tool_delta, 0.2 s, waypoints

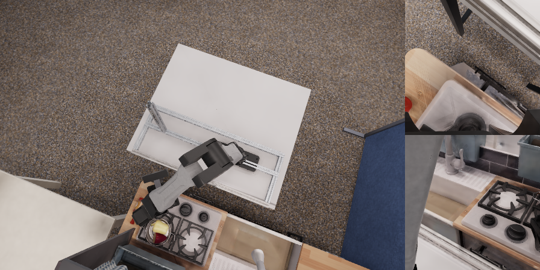R -140 1020 -7, -6 97 25, 96 -1 29, 49. Camera 1036, 0 97 26, 100 0 0

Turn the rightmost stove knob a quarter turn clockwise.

R498495494502499501501
